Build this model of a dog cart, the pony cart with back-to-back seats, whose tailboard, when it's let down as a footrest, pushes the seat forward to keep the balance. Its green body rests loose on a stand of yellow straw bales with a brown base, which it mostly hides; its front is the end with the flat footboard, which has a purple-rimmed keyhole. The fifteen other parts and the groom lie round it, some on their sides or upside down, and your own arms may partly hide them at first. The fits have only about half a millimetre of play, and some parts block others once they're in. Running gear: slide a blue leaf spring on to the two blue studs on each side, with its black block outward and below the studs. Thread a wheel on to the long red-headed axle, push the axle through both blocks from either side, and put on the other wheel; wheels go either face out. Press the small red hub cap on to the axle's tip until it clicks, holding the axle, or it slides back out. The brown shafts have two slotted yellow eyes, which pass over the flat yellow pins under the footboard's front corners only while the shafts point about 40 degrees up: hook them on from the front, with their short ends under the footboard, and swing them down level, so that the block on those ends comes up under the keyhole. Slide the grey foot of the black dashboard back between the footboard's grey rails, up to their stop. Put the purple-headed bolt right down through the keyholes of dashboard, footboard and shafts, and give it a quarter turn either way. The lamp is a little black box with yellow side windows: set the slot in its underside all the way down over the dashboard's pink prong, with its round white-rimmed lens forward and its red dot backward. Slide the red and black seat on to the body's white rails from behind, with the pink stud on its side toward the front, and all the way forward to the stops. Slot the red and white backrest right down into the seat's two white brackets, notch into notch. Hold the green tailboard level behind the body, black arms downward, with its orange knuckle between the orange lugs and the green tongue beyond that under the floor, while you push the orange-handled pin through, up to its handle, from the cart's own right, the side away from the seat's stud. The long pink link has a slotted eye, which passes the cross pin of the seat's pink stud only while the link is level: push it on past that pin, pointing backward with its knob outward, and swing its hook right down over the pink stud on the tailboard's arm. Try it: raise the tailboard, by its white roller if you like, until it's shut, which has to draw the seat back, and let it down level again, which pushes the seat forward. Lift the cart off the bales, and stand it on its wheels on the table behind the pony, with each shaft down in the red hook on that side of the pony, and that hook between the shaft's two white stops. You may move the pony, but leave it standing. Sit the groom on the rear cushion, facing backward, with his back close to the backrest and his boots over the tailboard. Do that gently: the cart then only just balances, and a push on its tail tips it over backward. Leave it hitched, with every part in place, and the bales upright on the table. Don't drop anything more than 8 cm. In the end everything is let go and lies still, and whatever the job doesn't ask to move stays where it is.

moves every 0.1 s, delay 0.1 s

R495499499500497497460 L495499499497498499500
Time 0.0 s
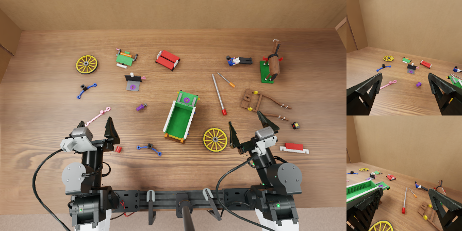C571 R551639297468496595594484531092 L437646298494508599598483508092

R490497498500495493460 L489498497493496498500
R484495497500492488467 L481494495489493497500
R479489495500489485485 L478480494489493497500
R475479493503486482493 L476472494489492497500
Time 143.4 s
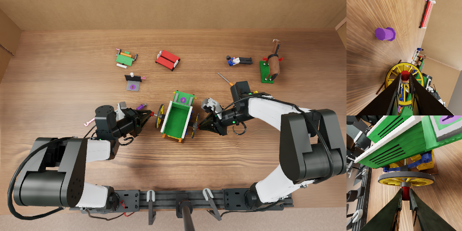C571 R523680301421559488523549584016 L476682315570543557515413547017

hold
hold
hold
L501500500
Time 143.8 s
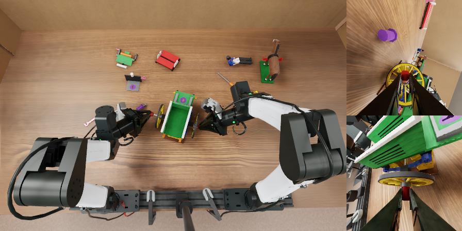C571 R523680301421559488523549584016 L476682315569543558515413547017

hold
L502500499
L503500499
L503500499
L503500500
L503500499
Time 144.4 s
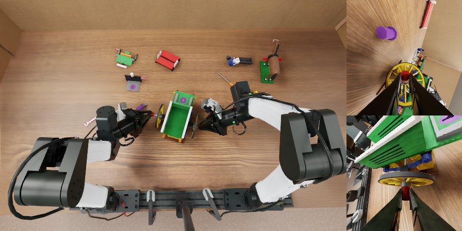C571 R523680301421559488523549584016 L477682315569543558515413547017

L504500499
L504500499
L503500499
hold
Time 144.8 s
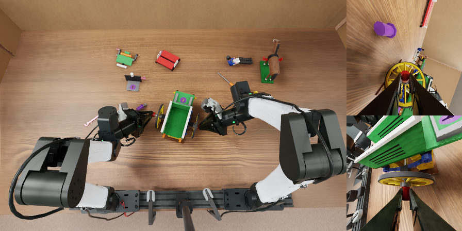C571 R523680301421559488523549584016 L478682314569543557515413547017

hold
hold
hold
L502500500
L502499499
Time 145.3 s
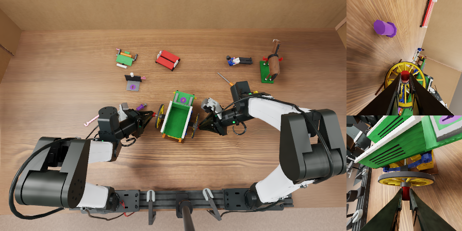C571 R523680301421559488523549584016 L478682314569543558515413548017

R499499500 L504499498
R498499500 L505499498
R498498500500499501490 L506499496499501499490
R497497500 L508499495499503498490
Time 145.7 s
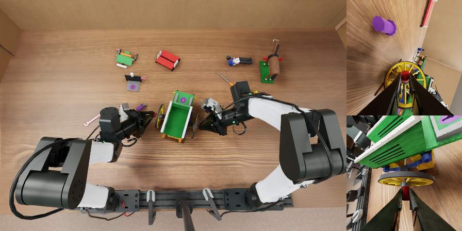C571 R523680301421560488523549584016 L479682314568544558515413548017

R497497501 L508498495499503498490
R496496502501499502490 L509498493499504498490
R495495502502499503490 L508498493499505498490
R495495502501499503490 L507498494500504498490
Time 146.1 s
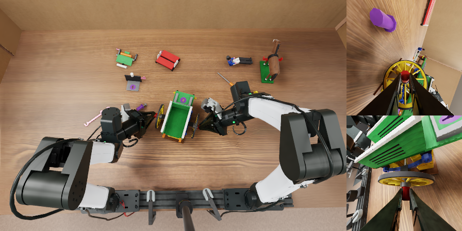C571 R523680301421560488523549584016 L480682314569544558515414548017

R496495501 L507498494500504498490
R495495501 L507498494500504498490
R495495502501499503490 L507498494499505498490
R495495502501499503490 L507498494499505498490
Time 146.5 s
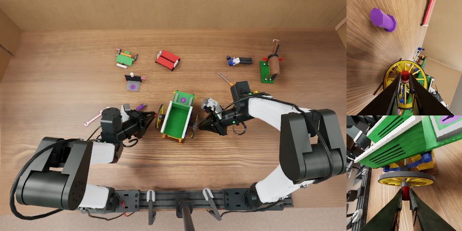C571 R523680301421560488523549584016 L480682314569544558515413548017

R496495502 L507498495500505498490
R496495502 L507498495500504498490
R496496502 L507498495500504498490
R496496502 L507498495499504498490
R496496502 L506498495499504498490
R497497501501500501490 L504499497500503499490
R499499500500500501490 L501499499500501499490
R500500499499500500490 L500499501500500500490
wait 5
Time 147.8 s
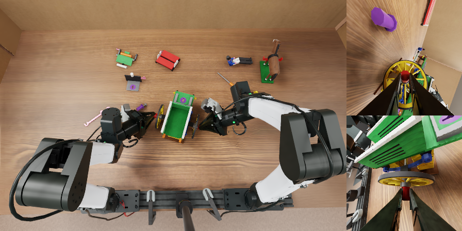C571 R523680300421560487523549584016 L480682313569544558515414548017

hold
R500500501500500500530 L500499501500500500530
R500500500500500500530 L500499501500500500530
R501501501500500499522 L499499503501499500521
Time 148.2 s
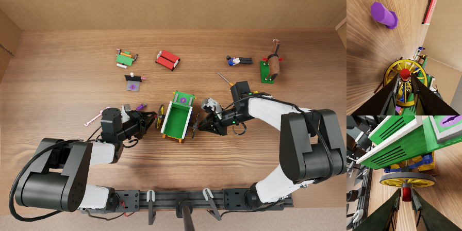C571 R522678300419557487521550584034 L481682312571544555515414549035

R504506501500500495500 L493499508502496501500
R505507501500500494500 L492500508502495502500
R505507502500500494500 L493501507501495502500
R505506502501501495500 L494501506501496502500
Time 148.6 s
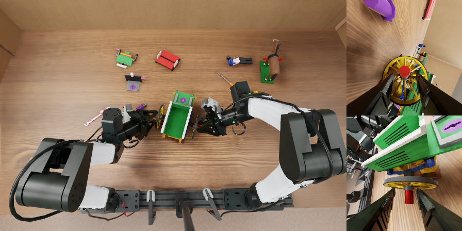C571 R522678300418556487520550584045 L482682312572543554515414548046

R504505502501501496500 L495501505501497501500
R506502501 L494500502500497501500
R507500501 L492500500
R509496502 L491499496
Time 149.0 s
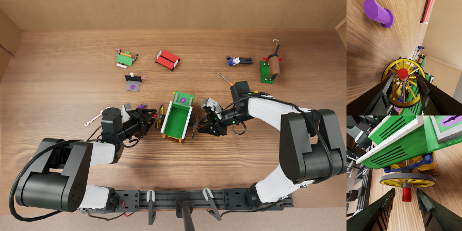C571 R523679300420559487522549584045 L481682313570543557515413548046

R510493504 L491496494
R509494506 L495496493
R508494507503501501500 L496498490
R508493505 L497500487
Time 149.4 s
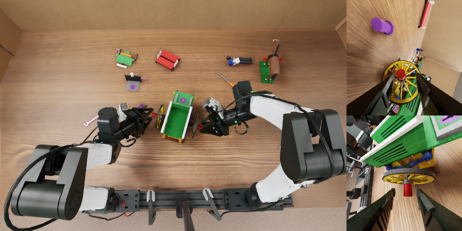C571 R524678300421559485522550583045 L478680314568543559514413548046

R510492506 L496500486
R510492506503501501500 L496500485
R510493506503501501500 L497500486499503500500
R507494505503501501500 L499501487499503500500
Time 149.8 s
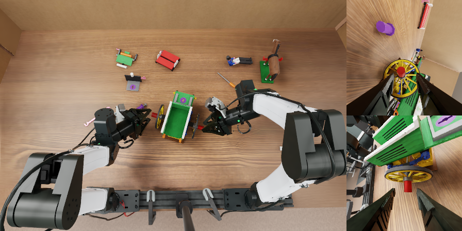C571 R526677300421559485523551583045 L476679313567544560514413548046

R505495505503501500500 L501502489499503500500
R504496504503501500500 L501504490499503500500
R503496504 L501505490498503499500
R503496504 L501505490498503499500
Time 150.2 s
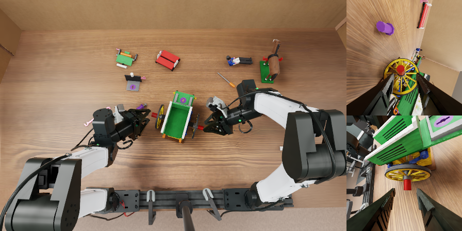C571 R527676300421560485523551583045 L475678312568543560514413547046

R503496504503501501500 L502505490498502499500
R503496504 L502504492
R502496503 L501502496
R500496502
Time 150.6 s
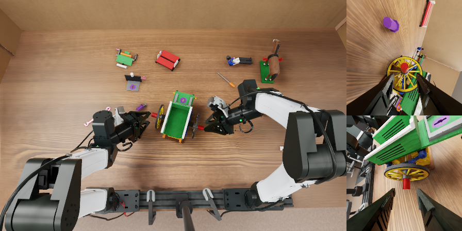C571 R528676301421560486523550583045 L475679310569544558514414549046

R500497501
hold
hold
hold
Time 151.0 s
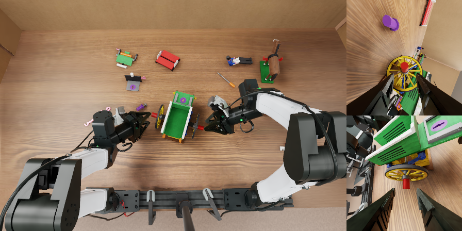C571 R528676301421560487523549584045 L476679309569544557514414549046

hold
R509493502 L496492496
R518487503500501500500 L491484491
R525484507499505499500 L497469497502502501500
R526486508499508499500 L506461504505505502500
R523490506498508498500 L510458512507506502500
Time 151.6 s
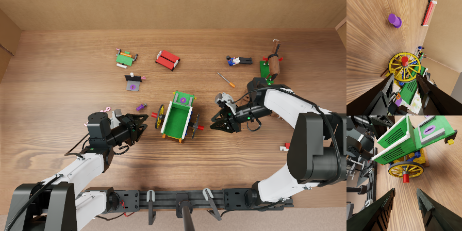C571 R533672302420559488526552582045 L474677306569547556514416553046

R519494504496510497481 L513451520510507504481
R515498503494511497481 L516451519509508505481
R515499503492513497491 L517448521511508506491
R510502500492510498500 L512460519510505505500
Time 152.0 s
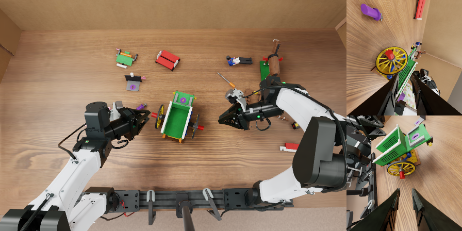C571 R540668305419559497536552577027 L477664308571548551521416550028

R509504498490512498500 L512461518512506508500
R510506498488514498500 L514461517511507511500
R510506495487515498500 L515457520513508511500
R511509493484518498500 L515456522517508513500
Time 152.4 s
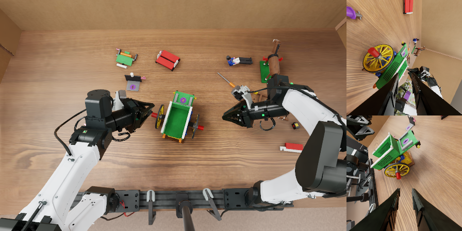C571 R544666308420560505546554570027 L481654311572550548530415542028

R512510493483520498500 L514462520517509516500
R513510494481523498500 L514470517517510519500
R513511495480524498500 L512475517519510520500
R512512495479525499500 L510480515519510520500
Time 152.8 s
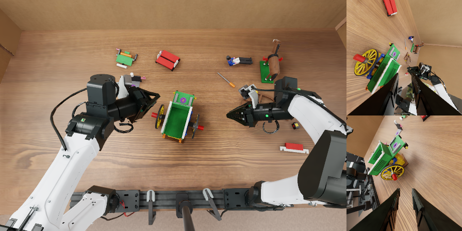C571 R548666310423562516559559556027 L486643315570553547546415526028

R513512494479526499500 L508484513519510521500
R513513493479526500500 L507487511518511521500
R513513494479526500500 L506488510518511521500
R512513494479527500500 L505489510519511521500
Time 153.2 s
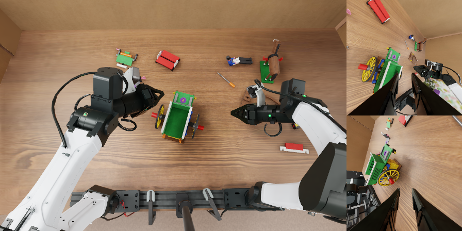C571 R553666312429565526570563533027 L488640316565559547564423507028

R512514494479527499500 L505491509519512521500
R513513493479527499500 L505492507518512521500
R514514494479527500500 L505493506517512521500
R515515494479528500500 L504493505517512521500
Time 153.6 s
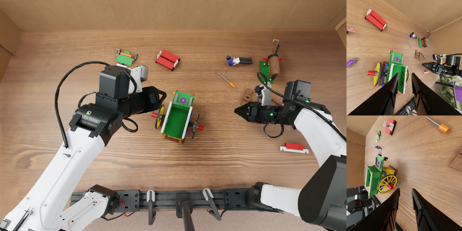C571 R556666314436569533575565511027 L489639315561563548576436489028

R514516495480528499500 L503493505517512521500
R514515495480528499500 L503493504517513521500
R514515494480527499500 L503492504517513521500
R514515495481527499500 L502492503517514521500
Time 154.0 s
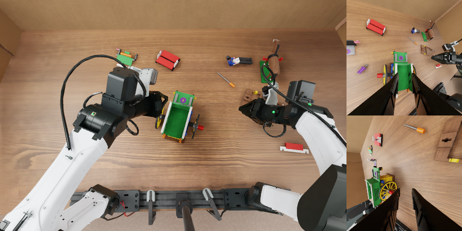C571 R561666315446575539574564479027 L491640314554569548584456468028

R514515496482527498500 L502491502517514521500
R515513497482528498500 L502491501517514521500
R516512498483528497500 L502489500517514520500
R516510499483527497500 L501489500517514520500
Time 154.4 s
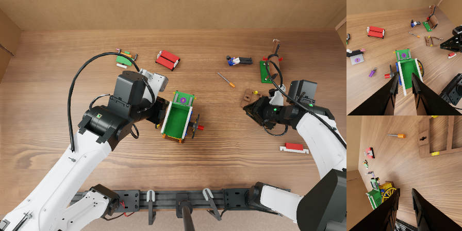C571 R566668316457581540566559453027 L491642311547574548584478450028

R516507501484527497500 L500488499517514519500
R517504504485527496500 L500489498517515519500
R517504505486527496500 L499490497516515520500
R517506504485527496500 L499494495515515520500
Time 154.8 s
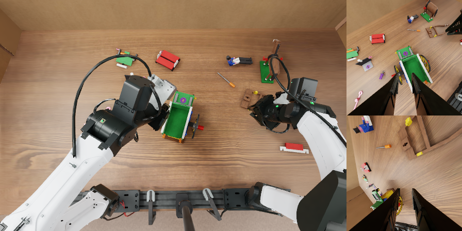C571 R570669316466586539554551433027 L492642309543575550578498437028

R518508503484528496500 L499496494514515520500
R518510504484528496500 L498498493513515520500
R519510504484528496500 L497502492512515521500
R519510503484527496500 L497505492512516521500
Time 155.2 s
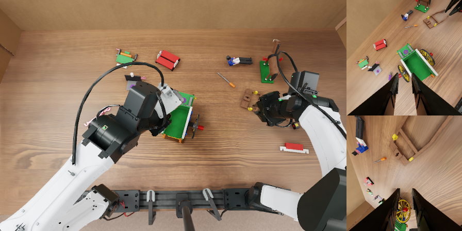C571 R575668317477590536535542416027 L493640306538576553564519426028

R519509504484527495500 L497507491511516521500
R520510504485527495500 L497508490511516522500
R521510504485528494500 L498508490511516521500
R521511502485528494500 L499509491511516521500
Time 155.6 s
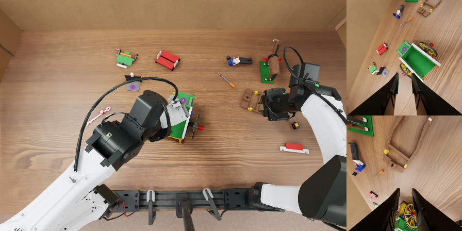C571 R581668319487595527511528405027 L493642302533577554542540418028

R522512502485528494500 L499510492511516521500
R522514502485528494500 L501512492511516520500
R523516502485528494500 L502513492511516520500
R523524502485527494500 L507518494511517519500
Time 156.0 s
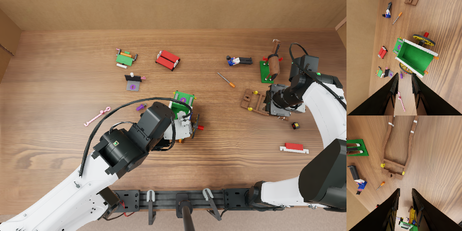C571 R586669320494598516487515402027 L494646298528579555517553417028

R522530501485527494500 L511522496511517518500
R519535499488521494500 L512531501509513514500
R515536497491515495500 L511540506506508512500
R512534497493509495500 L509543508503505510500
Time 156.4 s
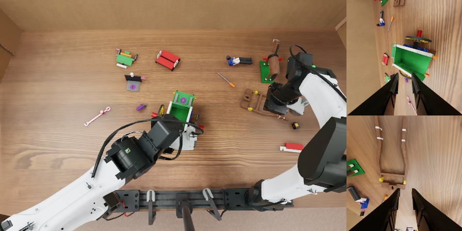C571 R590675321498600507468506405027 L499651296529576558497562421028

R509528492492506496500 L505539508501502508500
R507524487491505496500 L502532509501501506500
R506520486492504496500 L500527509500499504500
R506519487492503497500 L499519505500499504500
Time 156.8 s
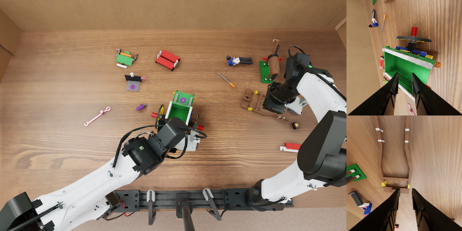C571 R592678323499600508463507407027 L502664299527576559489563423028

R505519486492503497500 L497516503499498503500
R505519486492503497500 L497514502
R504516488493502497500 L496515500498499503500
R503510493496502498500 L495516499497499504500
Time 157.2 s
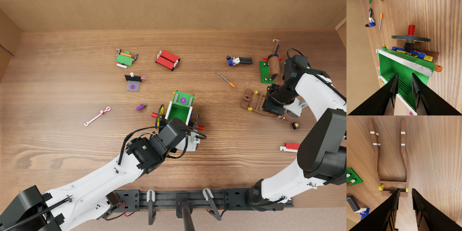C571 R592681321501600504462504408027 L502668299527577559488563423028

R502504497 L496513499498499504500
R500502499 L496513498497499504500
L495513497497499504500
L494516495496499504500
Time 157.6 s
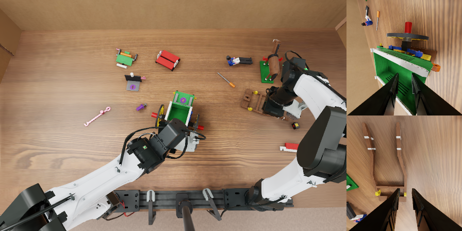C571 R593683320503600501461502408027 L501670299526577558487562423028

L494516495496499505500
L494516495496499505500
L494516496496499505500
L494516496496499505500
L494516496496499505500
L494516496496499505500
L494515496496499504500
L494515496496499504500
L494516496496499505500
R499506500 L494516496496499505500
R498513501499499500500 L494515496496499504500
R498512500 L494515496496499504500
R498512499 L494515496496499505500
